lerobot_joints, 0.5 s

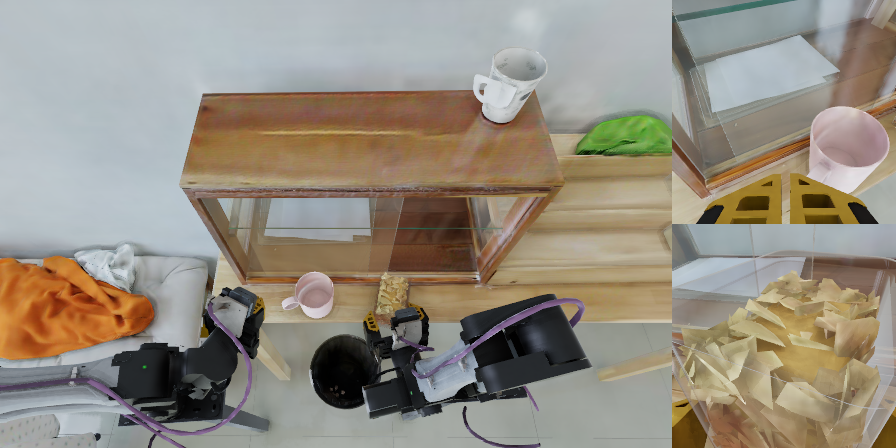R joints 99 88 13 -14 80 91, 140 -154 59, 97 16 -18, 15 -99 -2, 75. L joints -86 38 20 -17 -51 -27, 144 110 167, 81 -46 -35, -50 -87 -1, 0. Camera -107 -43 889, 49 -1 -87, -6 -100 -3
{"right_j1.pos": 98.8, "right_j2.pos": 88.2, "right_j3.pos": 12.8, "right_j4.pos": -14.0, "right_j5.pos": 79.6, "right_j6.pos": 90.6, "right_grip.pos": 80, "left_j1.pos": -85.8, "left_j2.pos": 37.7, "left_j3.pos": 20.5, "left_j4.pos": -17.0, "left_j5.pos": -51.2, "left_j6.pos": -27.1, "left_grip.pos": 0}

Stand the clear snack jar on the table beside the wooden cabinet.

{"right_j1.pos": 96.2, "right_j2.pos": 99.0, "right_j3.pos": 13.8, "right_j4.pos": -8.5, "right_j5.pos": 83.6, "right_j6.pos": 93.0, "right_grip.pos": 49, "left_j1.pos": -85.8, "left_j2.pos": 37.7, "left_j3.pos": 20.5, "left_j4.pos": -17.0, "left_j5.pos": -51.2, "left_j6.pos": -27.1, "left_grip.pos": 0}
